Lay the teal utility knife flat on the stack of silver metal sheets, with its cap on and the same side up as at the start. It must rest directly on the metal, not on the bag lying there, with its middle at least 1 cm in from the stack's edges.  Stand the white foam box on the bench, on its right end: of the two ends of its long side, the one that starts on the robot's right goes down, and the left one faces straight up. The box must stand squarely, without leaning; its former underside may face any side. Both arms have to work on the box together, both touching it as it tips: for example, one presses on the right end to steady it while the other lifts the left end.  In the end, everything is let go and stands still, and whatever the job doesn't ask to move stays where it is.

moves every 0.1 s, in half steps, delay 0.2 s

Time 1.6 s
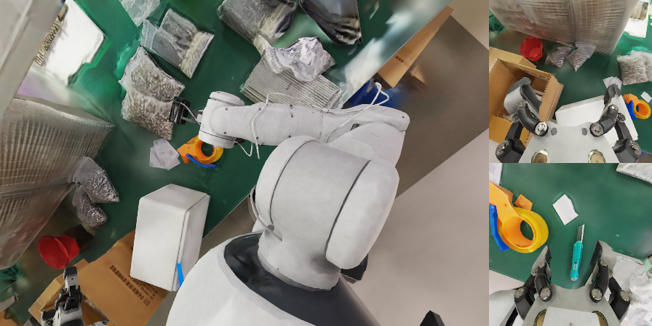C604 R446672262466594510529501596075e544625248 L361599154425554537544501590120e444613080

R537526496498502488500e518478540
R523516498499498492500
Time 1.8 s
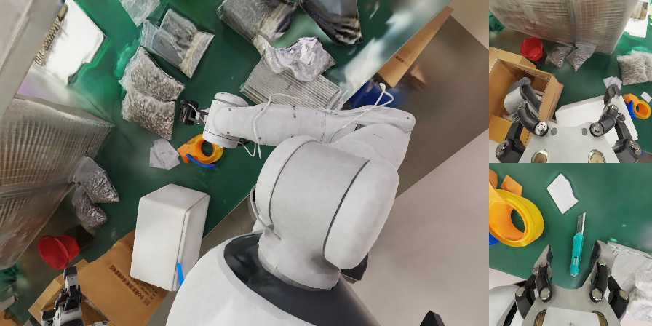C604 R450674262470595509532501595071e546623250 L361599154425554537544501590120e444613080

R518512495500500494494
R520514497499502492494
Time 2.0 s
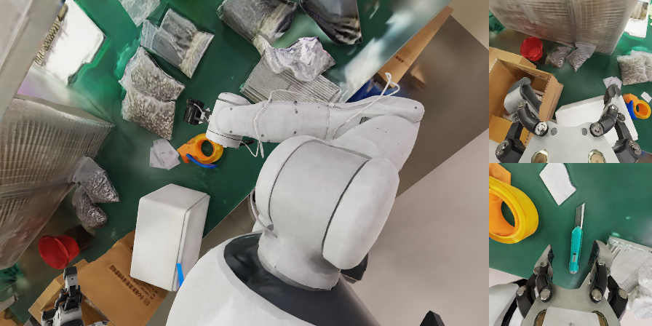C604 R452676261473596509531500595070e547622253 L361599154425554537544501590120e444613080

R520514497497502493500e505482536
R515510499e505478547
